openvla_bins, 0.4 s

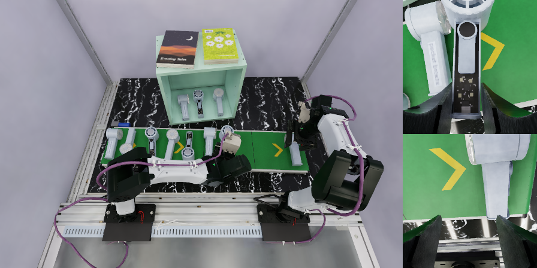R 393 52 821, -1 29 96, 98 18 -4, 63. L 83 83 817, 16 -48 86, 95 30 -1, 30. Camera 853, -1 -51 -86

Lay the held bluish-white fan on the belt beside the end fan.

92 127 114 114 121 151 186 122 127 122 129 116 153 0
